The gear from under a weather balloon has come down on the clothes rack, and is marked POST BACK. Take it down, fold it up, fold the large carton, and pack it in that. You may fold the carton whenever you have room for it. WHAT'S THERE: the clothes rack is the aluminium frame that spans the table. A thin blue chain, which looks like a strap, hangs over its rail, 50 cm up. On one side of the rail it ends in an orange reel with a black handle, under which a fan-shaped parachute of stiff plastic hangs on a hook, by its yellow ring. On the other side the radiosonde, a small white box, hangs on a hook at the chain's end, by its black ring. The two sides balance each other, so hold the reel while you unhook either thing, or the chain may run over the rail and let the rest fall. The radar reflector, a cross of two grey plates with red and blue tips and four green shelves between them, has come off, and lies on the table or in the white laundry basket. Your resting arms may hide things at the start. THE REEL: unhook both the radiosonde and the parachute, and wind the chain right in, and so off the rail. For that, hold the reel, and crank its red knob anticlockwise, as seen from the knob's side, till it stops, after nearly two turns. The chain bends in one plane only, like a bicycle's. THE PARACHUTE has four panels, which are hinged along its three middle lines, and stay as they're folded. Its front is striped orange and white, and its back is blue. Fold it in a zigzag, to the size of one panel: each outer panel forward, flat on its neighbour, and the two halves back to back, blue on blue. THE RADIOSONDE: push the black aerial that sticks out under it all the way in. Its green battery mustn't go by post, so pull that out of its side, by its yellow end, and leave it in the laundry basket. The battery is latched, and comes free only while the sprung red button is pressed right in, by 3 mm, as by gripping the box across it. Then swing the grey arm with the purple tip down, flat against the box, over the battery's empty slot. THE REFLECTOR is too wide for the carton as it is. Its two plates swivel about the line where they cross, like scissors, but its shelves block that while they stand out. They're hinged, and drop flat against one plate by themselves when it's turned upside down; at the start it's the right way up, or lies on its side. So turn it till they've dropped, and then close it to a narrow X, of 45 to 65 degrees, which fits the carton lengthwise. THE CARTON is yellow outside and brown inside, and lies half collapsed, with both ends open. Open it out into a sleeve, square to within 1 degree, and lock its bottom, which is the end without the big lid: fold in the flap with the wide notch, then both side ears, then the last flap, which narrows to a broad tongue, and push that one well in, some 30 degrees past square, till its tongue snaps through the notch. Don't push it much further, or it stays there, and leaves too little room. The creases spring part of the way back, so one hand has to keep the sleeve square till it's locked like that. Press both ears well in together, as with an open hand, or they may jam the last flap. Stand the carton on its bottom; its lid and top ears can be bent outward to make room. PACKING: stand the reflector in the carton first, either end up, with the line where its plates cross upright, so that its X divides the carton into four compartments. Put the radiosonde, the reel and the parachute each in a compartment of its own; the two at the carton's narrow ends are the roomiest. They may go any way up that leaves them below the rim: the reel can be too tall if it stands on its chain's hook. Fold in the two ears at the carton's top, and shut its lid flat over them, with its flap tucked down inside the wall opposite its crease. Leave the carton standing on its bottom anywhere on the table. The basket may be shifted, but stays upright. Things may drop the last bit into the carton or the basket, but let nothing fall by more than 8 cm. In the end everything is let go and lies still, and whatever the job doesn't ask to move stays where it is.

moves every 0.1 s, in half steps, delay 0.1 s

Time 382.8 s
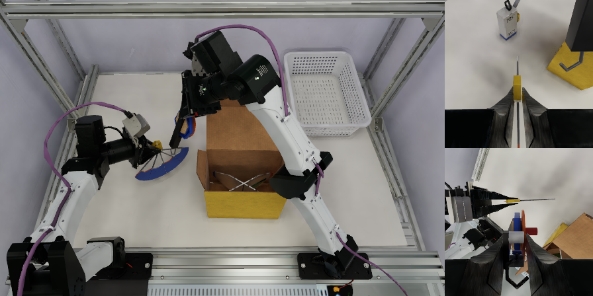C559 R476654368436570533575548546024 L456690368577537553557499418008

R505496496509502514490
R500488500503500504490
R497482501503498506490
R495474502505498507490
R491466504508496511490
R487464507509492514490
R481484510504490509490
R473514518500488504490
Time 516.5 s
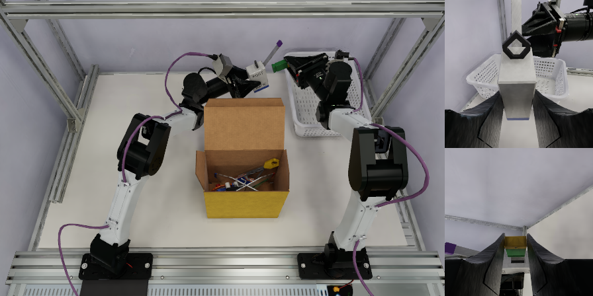C559 R550670435461503592527596509028 L528678425591472530532502405034

R589542499477496445490 L500494500
R573570486466492431490 L500496500
R554580474461486423490 L499496502
R547584466458484420490 L499496502
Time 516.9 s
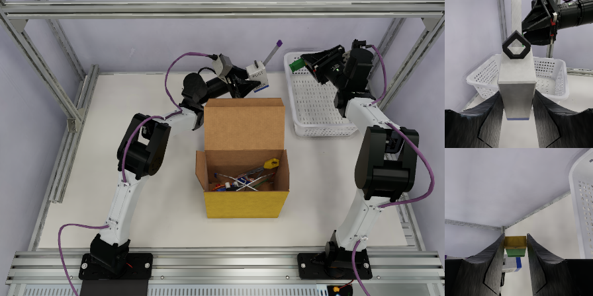C559 R564672438464518592549587502028 L528678425591472530532502405034

R557590464456486416490
R566602464454488415490
R573614463450492413490
R577628464448494412490
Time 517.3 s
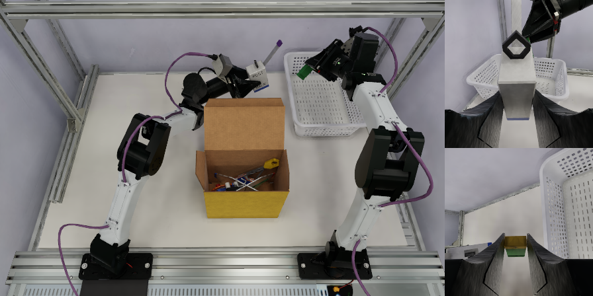C559 R569676436469542585578563498028 L528678425591472530532502405034

R582632459446496413490
R579622460449494415490
R571610463452494419490
R552604469462494435490
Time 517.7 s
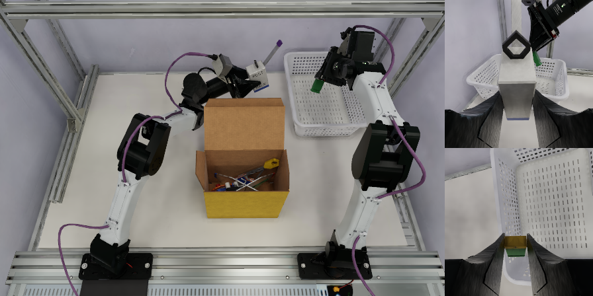C559 R580688433488565575596527491028 L528678425591472530532502405034

R541604478469496450490
R528604485478498468490
R522610493483500480490
R513618497486502488490
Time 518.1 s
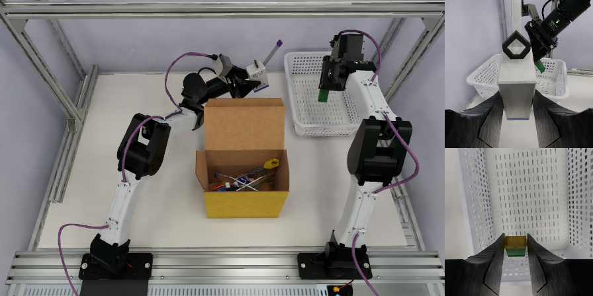C559 R585698431501574567600505493028 L528678425591472530532502405034

R508618506490502493490
R503614511493502496490
R503608513
R503604513
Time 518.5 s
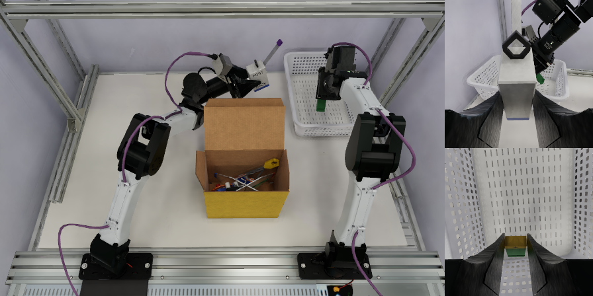C559 R586711432503577564600502494028 L528677425591472530532502405034

R502604510
R501584503
R501562498
R501540494
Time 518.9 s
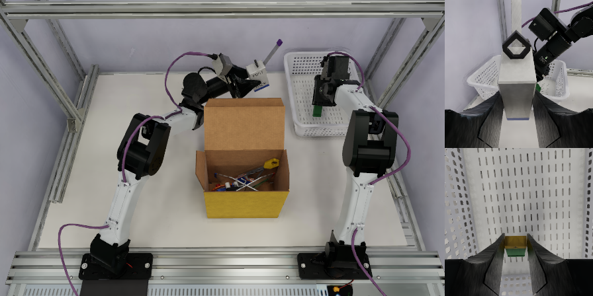C559 R586722434503577564600502494028 L528677425591472530532502405034

R501528494
R501530489
R502532488495504497490
R502534488495504497490
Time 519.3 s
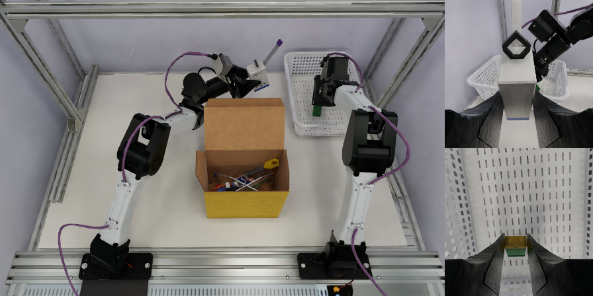C559 R586722435503576565600502494028 L528677425591472530532502405034

R502534488495504497490
R501534485495502497490
R501536485492502498490
R500536482492502498490
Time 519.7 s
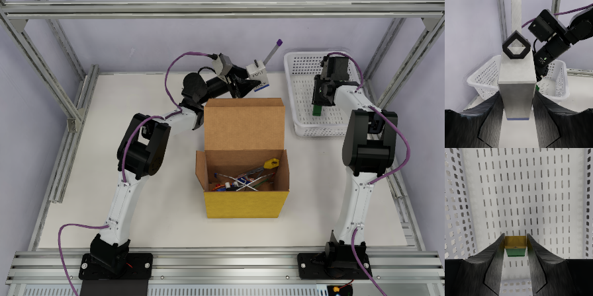C559 R586722436503575566600501494028 L528677425591472530532502405034

R499534484492504498490
R499534484492502498490
R499534484492504498490
R499534484492502498490
R499534484492504498490
R499534484492502498490
R499534484492502498490
R499534484492502498490
R499532484492502498490
R499532484492502498490
R499532484492502498490
R500532487494502499490
R498530486494502499490
R498530486494502499490
R499528488494502499490
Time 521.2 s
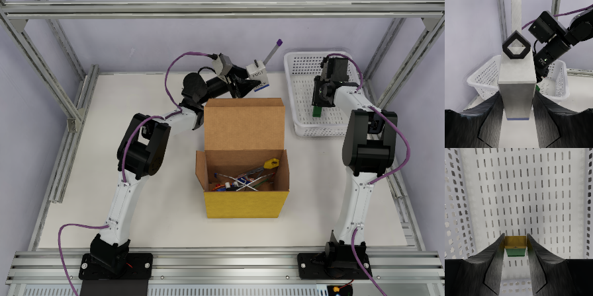C559 R586723435503576565600501493028 L528677425591472530532502405034

R499526488494502499490
R499526488494502499490
R499526488494502499490
R499524488494502499490
R499526488494502499490
R499524488
R498524490
R498524490
R498524490
R498524490496502500517
R500524491496502500517
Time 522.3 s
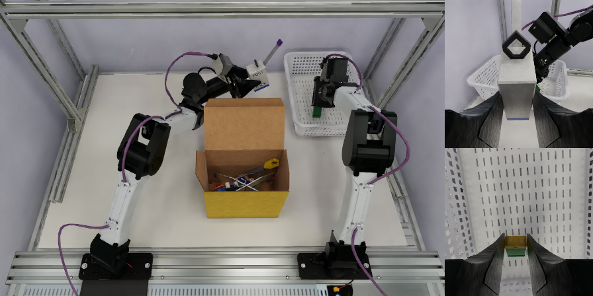C559 R586723435504576565600501493028 L528677425591472530532502405034

R500522491496502500515
R501516494
R501514494
R500514496
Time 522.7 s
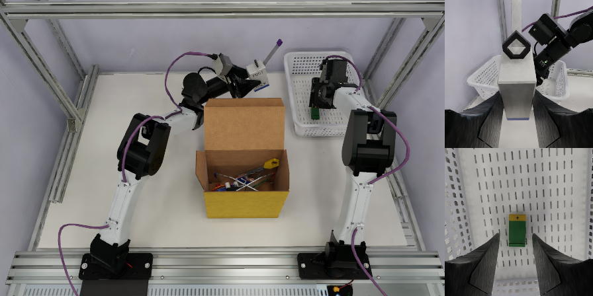C559 R586724434504577564600501493043 L528677425591472530532502405034

R500514496
R500514496
R500514496
R500514496
R500514496
R500510496
R499506497
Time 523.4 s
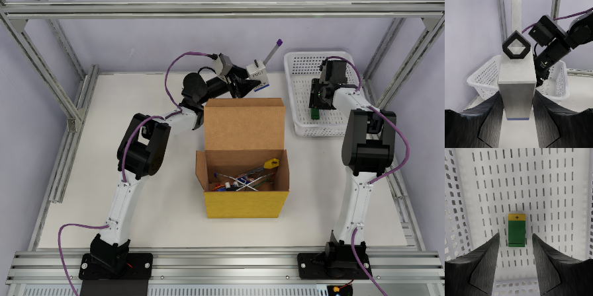C559 R586726434504577563600500493043 L528677425591472530532502405034

hold
hold
hold
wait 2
R500452491500502500460
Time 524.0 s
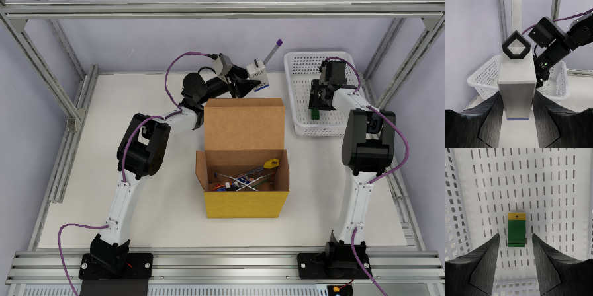C559 R586726433504577563600500493043 L528677425591472530532502405034

R499408479500500500460
R500366470502500501469
R498320470
R482288477518502514500
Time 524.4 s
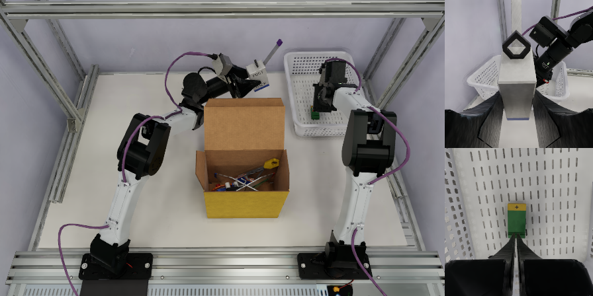C559 R586724430504581559600500493000 L528677425591472530532502405034

R466286478523504525500
R433314472524504549500
R408342468524504567500
R388356469528504580500
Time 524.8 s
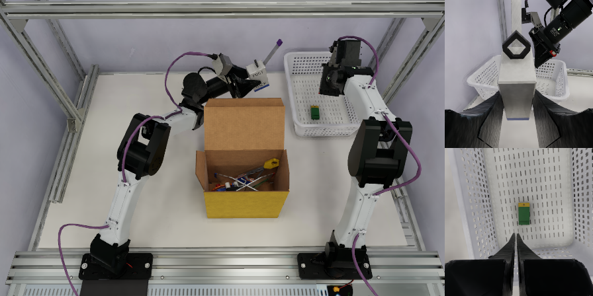C559 R583698429499574568599511490000 L528677425591472530532502405034

R376360470531504588500
R372356472536504591500
R373342484542504594500
R376334487544506593500
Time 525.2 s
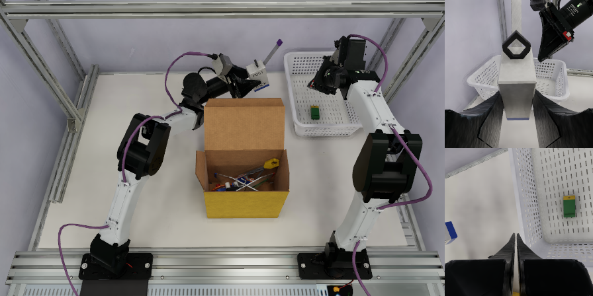C559 R567685424477562575587547488000 L528677425591472530532502405034

R378326491546506594500
R381322490549506593500
R385318488551506594500
R402328494546506585500
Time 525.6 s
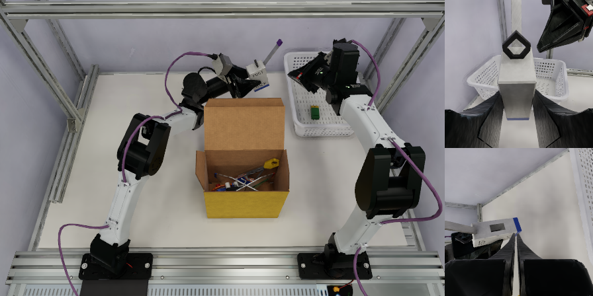C559 R549671423462537585560579493000 L528677425591472530532502405034

R418338502543506574500
R446364522534506551500
R468396535527506534500
R479430550517506520500
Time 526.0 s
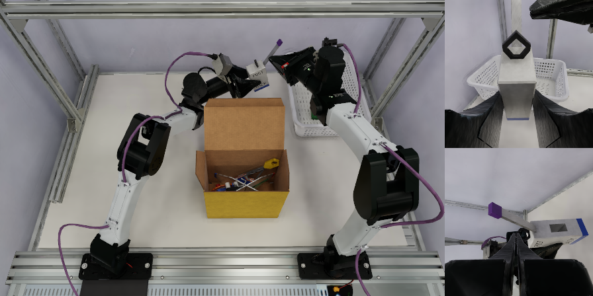C559 R534655423455511589533594504000 L528677425591472530532502405034

R482448561514506512500
R487454543512504506500
R495454522512502504500
R504454509512502504500
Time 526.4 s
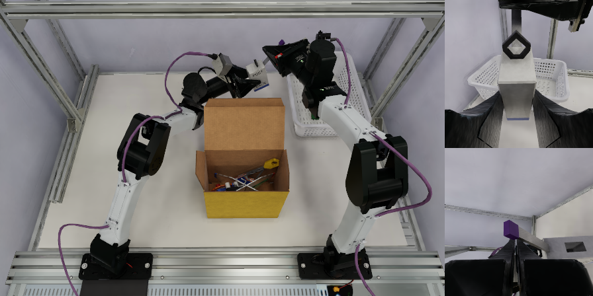C559 R530654430456507590527596505000 L528677425591471531533502406034

R508452506512502502500
R506456505511502501500
R506456505511502501500
R506456505511502501500
R506456505511502501500
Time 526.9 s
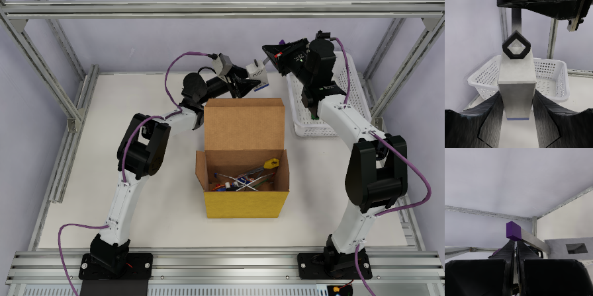C559 R530653431457507590527596506000 L528677425591471531533502406034

R506458505511502501500
R504458505511502501500
R504458505511500501500
R504458505511500501500
R505458503511500501500
R504460505511500501500
R505460503511500501500
R505460503511500501500
R504460505511500501500
R504460505511500501500
R505460503511500501500
R505460503511500501500
R504460505511500501500
R505460503511500501500
R504460505511500501500
R505460503511500501500
R505460503511500501500
R504460505511500501500
R505460503511500501500
R505460503511500501500
R505460503511500501500
R505460503511500501500
R504460505511500501500
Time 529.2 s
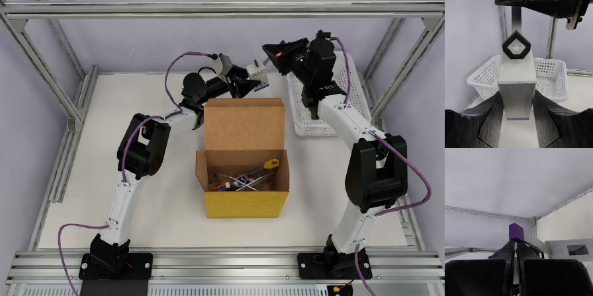C559 R530653431457507590527596506000 L528677425591472530532502405034

R505462503511500501500
R505470503508500502500
R505478503506502501500
R505482503
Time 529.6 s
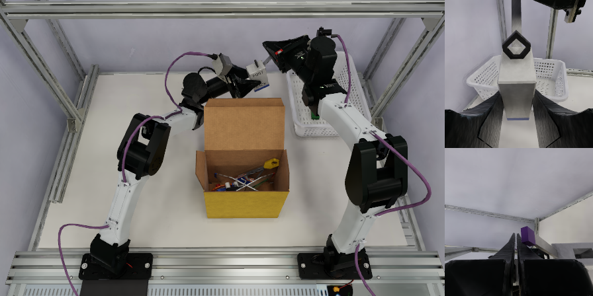C559 R530650431457504590526596508000 L528677425591471530532503405034

R505482503
R519488507
R533496510
R545504514
R552514518
R552528518
